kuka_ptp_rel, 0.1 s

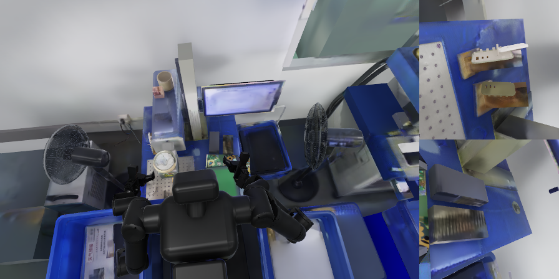R joints 22 -41 19 -122 -59 8 -29, 387 -202 102, 84 17 -51, -2 -94 -35, 81. L joints 30 13 19 -128 6 39 -29, 361 319 104, 79 -24 -57, -28 -96 2, 107. Camera -145 -48 1384, 46 -3 -89, -10 -100 -2

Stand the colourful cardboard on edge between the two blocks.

R: PTP_REL {A1 3.04, A2 -0.66, A3 -2.40, A4 -0.80, A5 -1.37, A6 -1.07, A7 2.99}
R: GRIP(81.7)
